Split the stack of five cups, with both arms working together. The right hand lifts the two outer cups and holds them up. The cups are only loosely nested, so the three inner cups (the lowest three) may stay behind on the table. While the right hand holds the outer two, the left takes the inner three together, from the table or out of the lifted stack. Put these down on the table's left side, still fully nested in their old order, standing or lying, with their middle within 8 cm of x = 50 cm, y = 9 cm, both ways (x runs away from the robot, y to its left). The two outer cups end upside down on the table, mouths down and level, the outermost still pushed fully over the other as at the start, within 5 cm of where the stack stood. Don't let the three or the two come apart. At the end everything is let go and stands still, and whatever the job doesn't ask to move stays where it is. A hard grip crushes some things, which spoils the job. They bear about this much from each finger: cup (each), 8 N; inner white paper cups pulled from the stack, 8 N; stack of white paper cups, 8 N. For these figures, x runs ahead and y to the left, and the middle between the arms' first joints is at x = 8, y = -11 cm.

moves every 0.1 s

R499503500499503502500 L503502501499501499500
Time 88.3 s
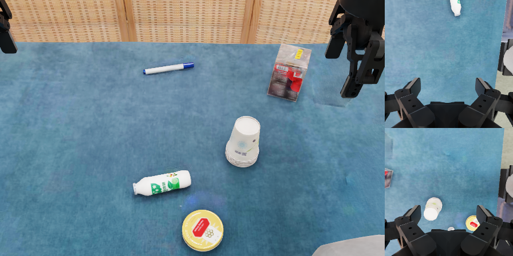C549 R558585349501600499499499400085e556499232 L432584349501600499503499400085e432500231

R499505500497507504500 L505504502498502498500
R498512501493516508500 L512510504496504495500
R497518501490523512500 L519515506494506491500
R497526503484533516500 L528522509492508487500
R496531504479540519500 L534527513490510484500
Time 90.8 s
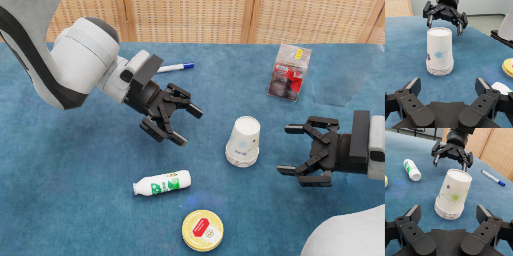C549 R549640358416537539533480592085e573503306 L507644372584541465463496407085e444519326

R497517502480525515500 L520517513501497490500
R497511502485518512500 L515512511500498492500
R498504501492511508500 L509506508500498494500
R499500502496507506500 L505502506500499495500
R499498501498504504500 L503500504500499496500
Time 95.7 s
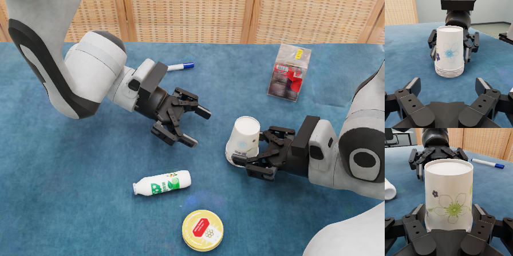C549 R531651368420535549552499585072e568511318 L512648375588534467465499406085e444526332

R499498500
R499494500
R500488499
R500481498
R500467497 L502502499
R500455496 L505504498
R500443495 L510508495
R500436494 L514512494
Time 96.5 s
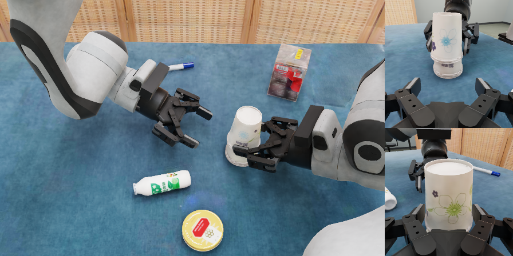C549 R531642369420533550553498585072e567506311 L513648375587534466464499407085e445526332

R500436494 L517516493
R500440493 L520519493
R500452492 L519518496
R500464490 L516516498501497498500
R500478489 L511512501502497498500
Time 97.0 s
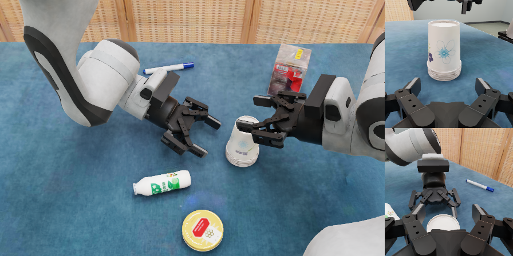C549 R531625371420533550553498585072e563496293 L518652371586535464463497407085e447527332

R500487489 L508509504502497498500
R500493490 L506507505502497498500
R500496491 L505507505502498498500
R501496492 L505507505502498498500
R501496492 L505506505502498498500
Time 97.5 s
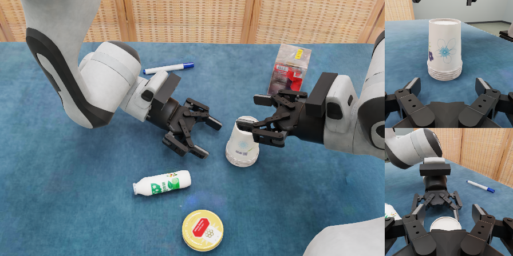C549 R531624369420534550553499585072e562495290 L518652371587535465464498407085e447528332

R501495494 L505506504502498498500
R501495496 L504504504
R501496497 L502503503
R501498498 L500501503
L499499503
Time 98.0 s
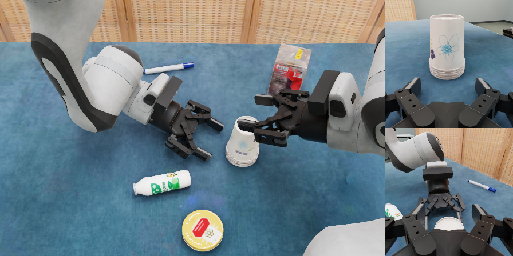C549 R531622368420535549552499585072e562494287 L520654371588535467465500406085e448529333

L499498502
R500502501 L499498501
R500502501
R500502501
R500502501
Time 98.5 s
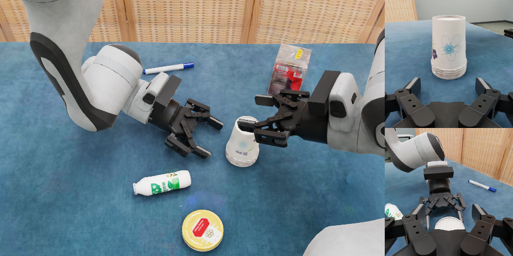C549 R531622368420535549552499585072e562494286 L519654372588535467465500406085e447529333

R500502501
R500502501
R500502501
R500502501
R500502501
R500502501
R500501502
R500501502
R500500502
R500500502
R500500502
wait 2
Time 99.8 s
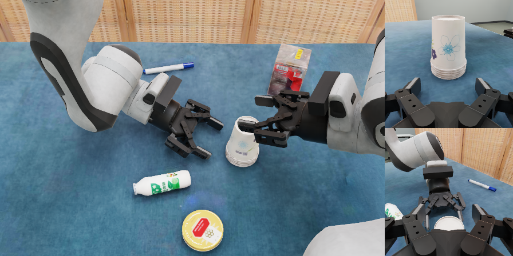C549 R531623368420535549552500585072e562494287 L519654372588535467465500406085e447529333

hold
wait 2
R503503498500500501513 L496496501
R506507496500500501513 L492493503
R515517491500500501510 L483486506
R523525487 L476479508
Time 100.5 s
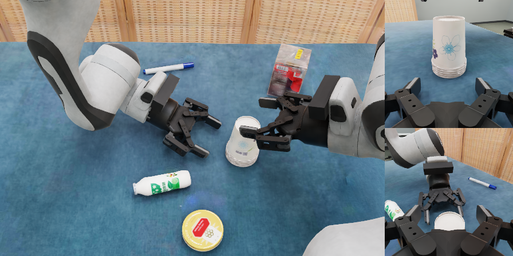C549 R532625367420536549552499585085e563495289 L518653373588535468465500406085e447529333

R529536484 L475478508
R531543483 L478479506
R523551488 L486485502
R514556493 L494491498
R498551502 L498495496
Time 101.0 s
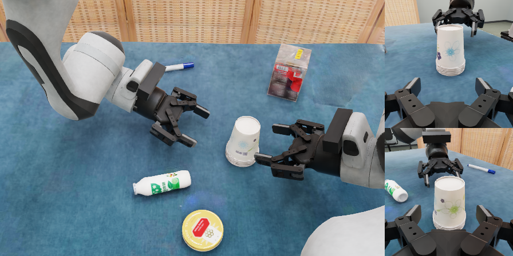C549 R541641361421536549553499585085e570503305 L511648376588534468466501406085e443526332

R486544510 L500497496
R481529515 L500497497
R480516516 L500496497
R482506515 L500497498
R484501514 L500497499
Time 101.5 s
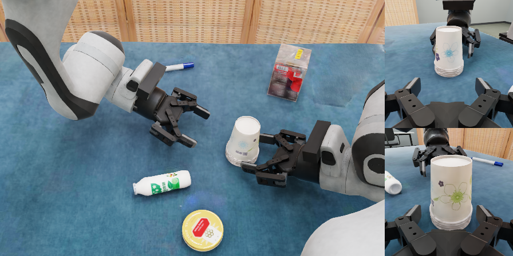C549 R535651365420534548552500586085e571511318 L511647375588534467465500406085e443525332

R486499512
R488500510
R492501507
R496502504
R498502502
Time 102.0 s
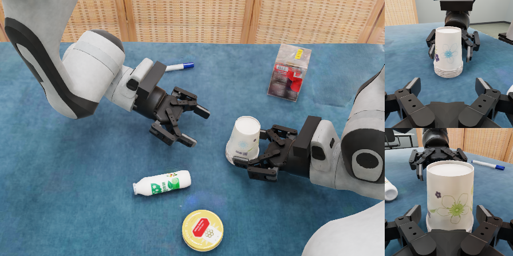C549 R531650368419533549552500586085e570512319 L511647375588535467465500406085e443525331

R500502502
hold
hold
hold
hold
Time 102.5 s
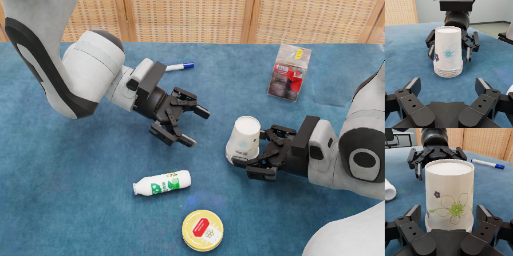C549 R531651368420534549552500585085e569512319 L511647375588535467465500406085e443525331

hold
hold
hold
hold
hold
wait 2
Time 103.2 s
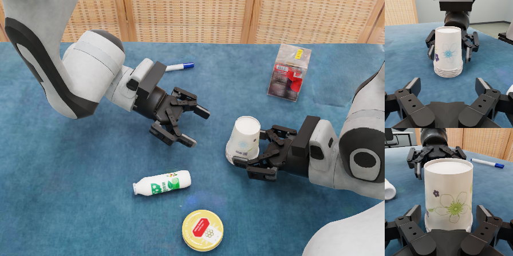C549 R531651368420535549552500585085e569512319 L511647375588535467465500406085e443525331

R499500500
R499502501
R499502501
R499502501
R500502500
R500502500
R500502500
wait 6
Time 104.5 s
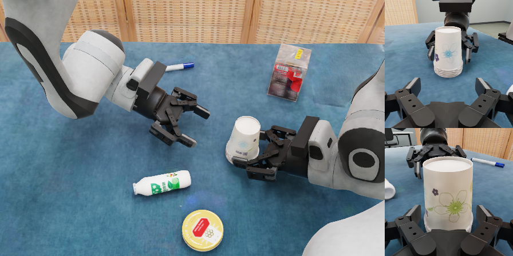C549 R531651368420535549552500585085e569512319 L511647375588535467465500406085e443525331

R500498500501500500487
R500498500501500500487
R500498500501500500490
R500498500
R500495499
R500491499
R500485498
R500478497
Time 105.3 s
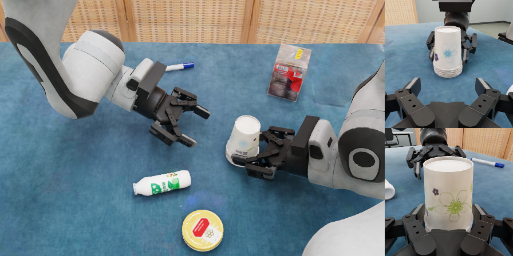C549 R531651369420534549552500585072e569511318 L511647375588535467465500406085e443525331

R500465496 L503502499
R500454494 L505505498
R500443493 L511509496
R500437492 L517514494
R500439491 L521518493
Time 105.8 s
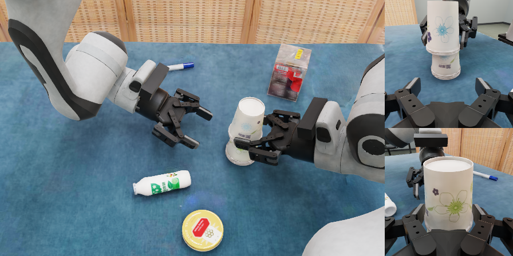C549 R531637371420532550553499585072e566503307 L513648374588534466464499407085e444525331

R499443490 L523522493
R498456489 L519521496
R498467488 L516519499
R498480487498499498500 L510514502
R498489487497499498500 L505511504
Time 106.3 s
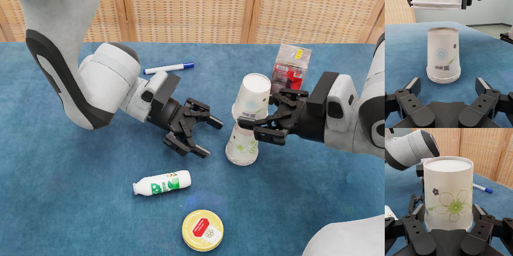C549 R531624371420532551554498584072e563496292 L519652371588533465464498407085e447528333

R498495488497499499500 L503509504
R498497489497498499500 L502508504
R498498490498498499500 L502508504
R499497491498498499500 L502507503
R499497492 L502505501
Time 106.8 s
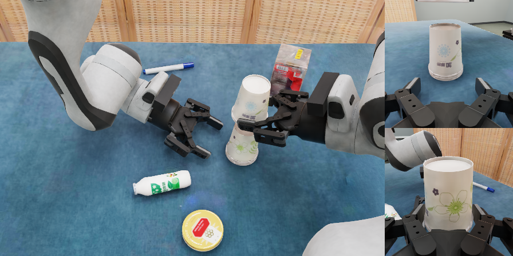C549 R531624369420534550553499585072e563495290 L519653372588534467465500406085e447529333

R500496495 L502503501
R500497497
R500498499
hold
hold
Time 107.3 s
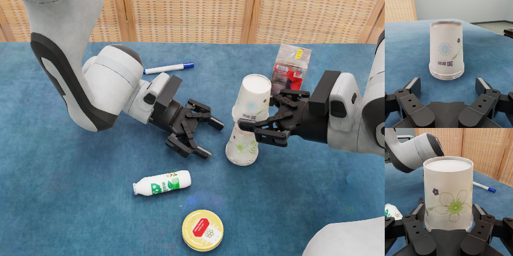C549 R531622368420534549552500585072e562494287 L520654372588535467465500406085e447529334

R500502501
R500502501
R500502501
R500502501
R500502501
R500502501
R500502501
R500502501 L503499498
R500502501 L506500497
R500502501 L514500495
L520502494
L524503492
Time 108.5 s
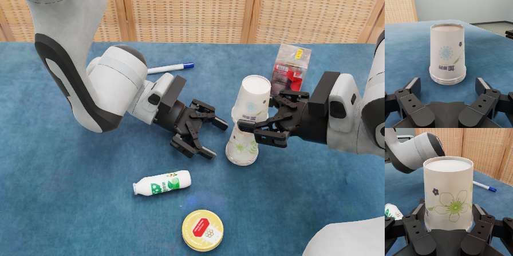C549 R531623368420534549552500585072e562494288 L523654371588534467465500406085e448529333

L526504490
R501500502 L524504491
R501500502 L521504492
L517504494
L514503495
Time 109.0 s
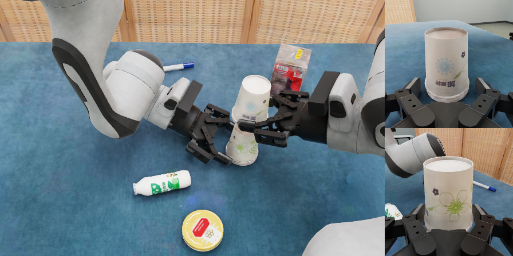C549 R531623368420534549552500585072e562494288 L531654368588534467465500406085e451530333

L512503496
L511503496
L508503498
L505503499
L503503500
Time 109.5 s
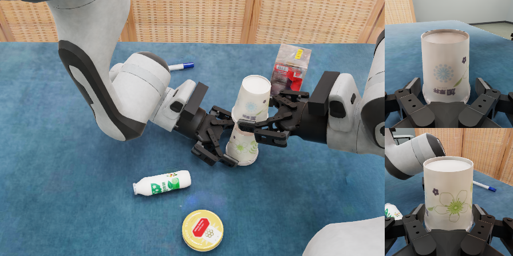C549 R531623368420534549552500585072e562495288 L534654367588534467465500406085e452530333

L502502500
L502502500
L502502500
L502502500
L502501501
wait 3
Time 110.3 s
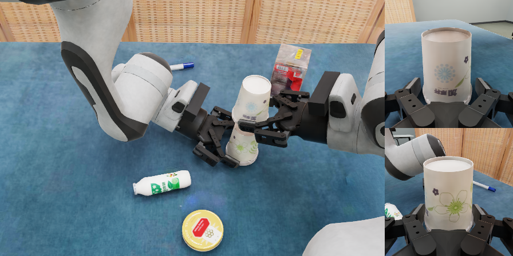C549 R531623368420535549552500585072e562495288 L535655367588535467465500406085e453530333

hold
hold
L499500500499500500487
L499500501500500500487
L499500501500500500490
hold
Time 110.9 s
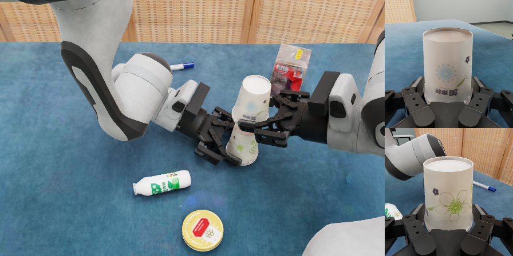C549 R531623368420535549552500585072e562495288 L535655367588535467465500406072e453530333

L499495501
L498491501
L487486505
L475483509
L456482515
L441482518
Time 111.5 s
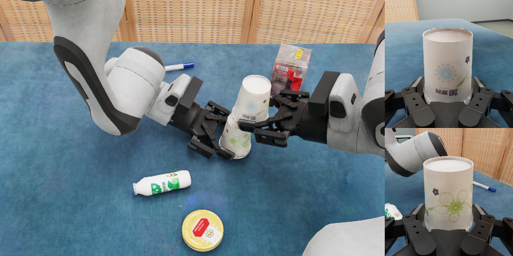C549 R531623368420534549552500585072e562495288 L529653372588536469467500406072e451529333

L435480517
L436479515
L451479509498502498500
L466480504499503499500
L483484498499503499500
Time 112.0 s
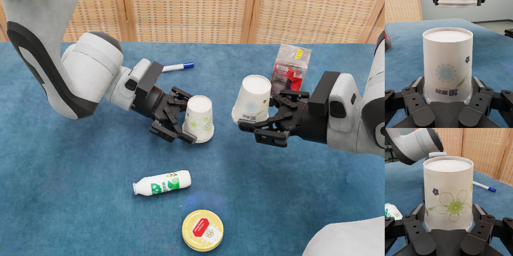C549 R531623368420534549552500585072e562495288 L509650380589536470468500405072e442527333

L493487494499504499500
L498489491499504499500
L498491491499504499500
L498491492499503499500
L498491492499503499500
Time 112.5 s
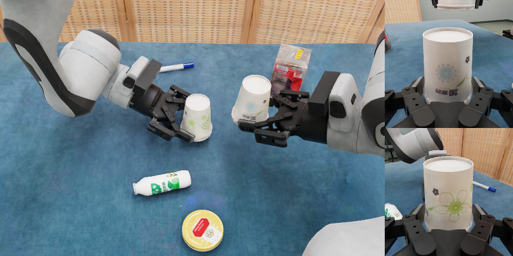C549 R531623368420534549552500585072e562495288 L509649380588536469467500406072e442527333

L498492493
L498494495
L497496497
L498498497
L498499498
